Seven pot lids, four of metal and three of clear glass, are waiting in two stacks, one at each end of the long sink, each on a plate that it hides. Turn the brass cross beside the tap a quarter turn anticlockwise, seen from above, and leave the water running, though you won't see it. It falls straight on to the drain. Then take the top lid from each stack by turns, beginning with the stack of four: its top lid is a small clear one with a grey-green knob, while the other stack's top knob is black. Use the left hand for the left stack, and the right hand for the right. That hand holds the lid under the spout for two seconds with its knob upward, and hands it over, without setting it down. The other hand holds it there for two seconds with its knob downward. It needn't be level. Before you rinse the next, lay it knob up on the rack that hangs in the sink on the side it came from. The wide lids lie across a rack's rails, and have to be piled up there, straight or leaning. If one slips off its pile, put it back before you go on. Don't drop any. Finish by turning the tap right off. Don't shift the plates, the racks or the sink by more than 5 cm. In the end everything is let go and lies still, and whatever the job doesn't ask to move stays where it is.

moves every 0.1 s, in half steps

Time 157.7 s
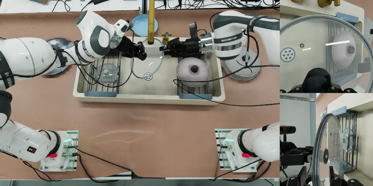C572 R521680367406535502535594500042e628590279 L500690367565576502576435499032e392594279

R553484501 L501504503
R578474499 L501504503
R596462494 L502504501
R605458488501498498500 L474496503498500513490
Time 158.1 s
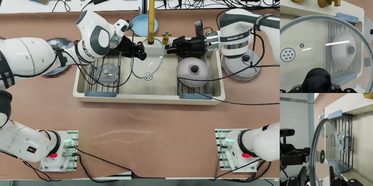C572 R529679369407536503536593499042e631590277 L499690367565576502576435499032e392594279

R607460484500498496500 L445486503498500523490
R605470483500498491500 L420476504497502534490
R604478485501498489500 L403464503497502539490
R602492486501496485525 L394458501498500541490
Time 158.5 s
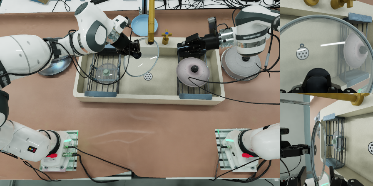C572 R544677370409541503541591499043e635588271 L490689369553585501585447499032e391593277

R600502490500496482525 L391458497498500541490
R598510493499496479524 L392472495498500541490
R596512494500498478511 L392486495498500541490
R595514496500498478500 L393508496498500537490
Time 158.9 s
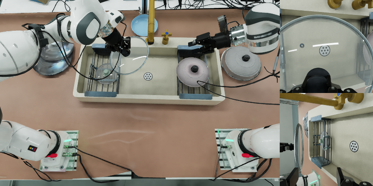C572 R558680371414552502552586499067e637588268 L476685369535594499594465499032e388592274

R595514496500498478500 L397524498500500533490
R594514498500498478500 L402540498500500529490
R596516499499498475500 L403550494501500527490
R596516499499498475500 L403558490501500527490
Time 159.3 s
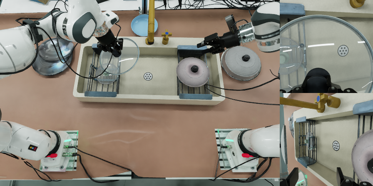C572 R572685373422563502563578499068e638588267 L463690370523597499597477499032e387592274

R595514501499498475500 L402562487502500528490
R593512504500498476500 L402562487502500528490
R592510506500498476500 L403560490503500526490
R593510509500498476500 L407562491504500524490
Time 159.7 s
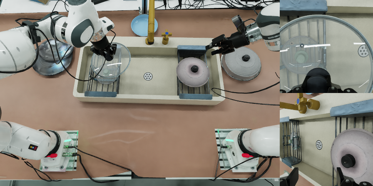C572 R586690374431572501572569499068e639588266 L451699369511599498599488499032e386592274

R594512511500498476500 L410566493505500522490
R593512513500498476500 L423574495504500520490
R594514516499500473500 L432584494505500518490
R594516516499500473500 L451594497504500515490
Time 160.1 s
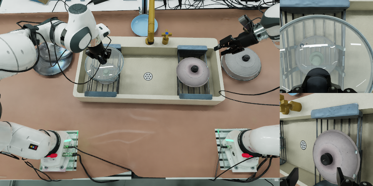C572 R599693375441581501581559499068e640588266 L441709369504600498600496499032e386592276

R595520518499500473500 L464600496504500511490
R594522520499500473500 L478592496503500508490
R595524523499498473500 L484582497504502506490
R596528526499498473500 L484568497504502506490
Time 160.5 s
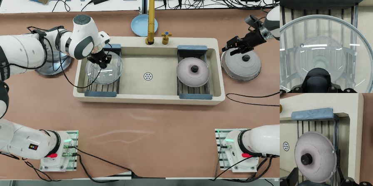C572 R612696376452588501588548499068e640588267 L439722369502600498600498500032e388594281

R596530526498498472500 L486556498504502506490
R597530528498500472500 L485536495504502506490
R598530526498500472500 L485520495504502506490
R597530528498500472500 L485510495504502506490
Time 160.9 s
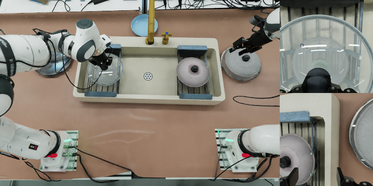C572 R626701378464593501593536499068e640588270 L439728369502600498600498500032e389596285

R598530526498498472500 L486504493504502506490
R598530526498498472500 L486504493504502506490
R598530526498500472500 L486504493504502506490
R600530527498500472500 L488504492
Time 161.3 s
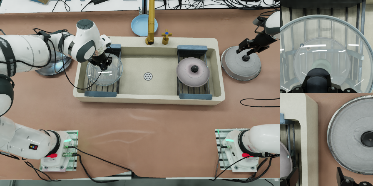C572 R639705381477597501597523499068e641589273 L438728370500600499600500499032e389596285

R601530525498500472500 L492502494
R594528525499500475500 L494500493
R586524523498500477500 L494500493
R574520522498498481500 L494500493
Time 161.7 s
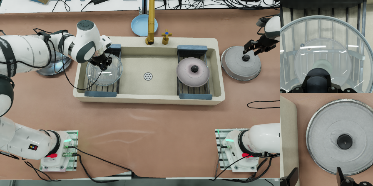C572 R651710383489599501599511498068e641589277 L438728369499600500600501499032e389595284

R551514518498498486500 L494500493
R545512517497498488500 L498500495
R541510515499500488500
R542508513499500488500
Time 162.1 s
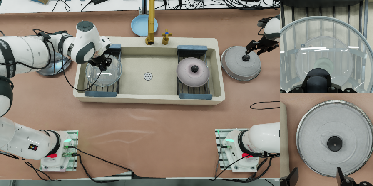C572 R656711384494600500600506499068e642590279 L437728369499600500600501499032e389595284

R541508513498500490500
R539508512498500490500
R536506513498500490500
R536508513498500490500
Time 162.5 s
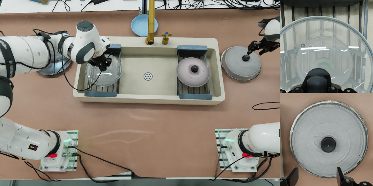C572 R660712384497600500600503498068e642590280 L437728368499600500600501499032e389595284

R534508512498500490500
R528506511499498493500
R524504511
R520502509
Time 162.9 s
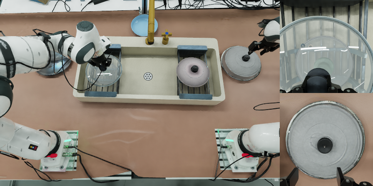C572 R661713385499600500600501498068e642590281 L437728368499600500600501499032e389595284

R518500509
R518500509
R518500509
R516500508
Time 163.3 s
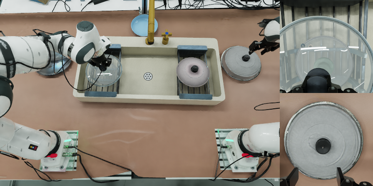C572 R663713385500600500600500499068e642590282 L437728368499600500600501499032e389595284

R511502505
R505502503
hold
hold
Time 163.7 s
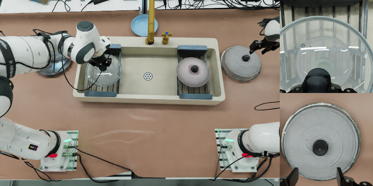C572 R664713386501600500600499499068e642591283 L437728368499600500600501499032e389595284

R497498496
R497496496
R497496496
R497498496
R497498496
R497498496
R497498496
R497496496
R496496498
R498520504 L501498503499500497533
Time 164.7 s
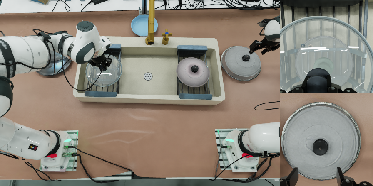C572 R664714386501600500600499499068e642591283 L438728368499600500600501499032e389595284

R498544508 L501498503499500497533
R499568515 L501500503499500497533
R499588522 L498502499498500499525
R499600526 L496478489498500499513
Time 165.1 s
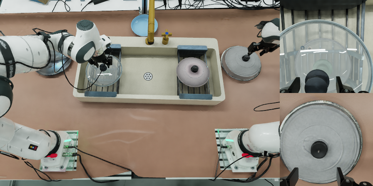C572 R665720387502600499600498499068e643592288 L438727370499600501600501499065e388595283

R496602527 L495450482
R495598529 L495422478
R493594530 L496402476
R493566528 L498424477
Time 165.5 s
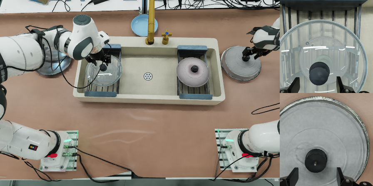C572 R665733389503600498600497500068e643596296 L438717368499600500600501501065e387593278

R493542523 L498432477
R492520521505502504500 L500446478
R491508518505502503500 L501454478
R491506514505502503500 L501468483
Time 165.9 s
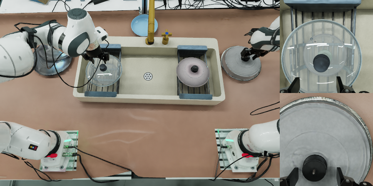C572 R665736390503600498600497500068e643597300 L437708366499600501600501501065e385591271

R492508512505504504500 L502472486
R491508509 L504476486
R496508505 L504476486
R499508502 L503478488
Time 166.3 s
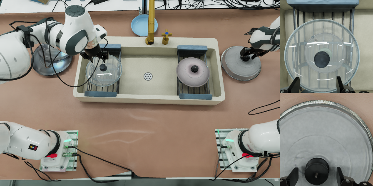C572 R664736391501600500600499499068e643597300 L437704366499600501600501501065e384591268

R500506500 L503480488
L503480488
L503482488
L505482489
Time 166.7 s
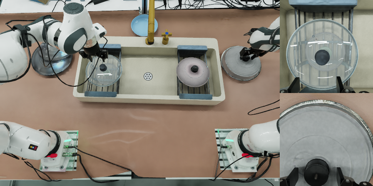C572 R664737391501600500600499498068e643598301 L437701365499600501600501501065e384590267

L504488491
L504494491
L504498491
L504502491
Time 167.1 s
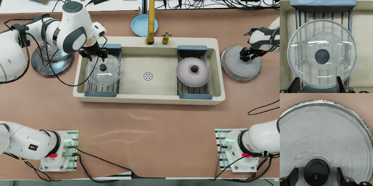C572 R664737391501600500600499498068e643598301 L437699365499600501600501501065e384590266

L503502493
L503502493
L503502495
L502502496
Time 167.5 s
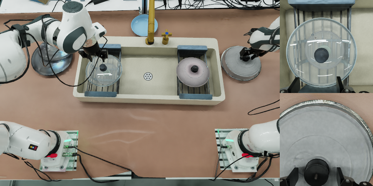C572 R664737391501600500600499498068e643598301 L437699364499600500600501499065e384590266

hold
hold
hold
hold
R500498500500500500460
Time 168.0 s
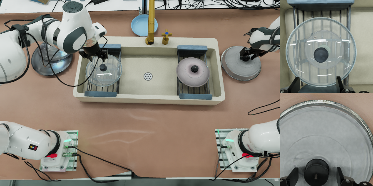C572 R664737391501600500600499498067e643598301 L438699364500600500600500499065e384590266

R500498500500500500460
R500498500500500500460
R500498500500500500460
R499498497500500500463
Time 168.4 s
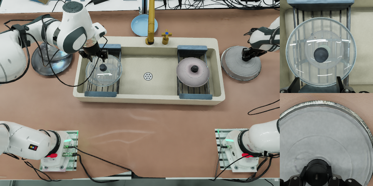C572 R664737391501600500600499499037e643598301 L438699364500600500600500499065e384590266

R499500497500500500463
R499500497500500500463
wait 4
R499480497
R499462497
R499434497
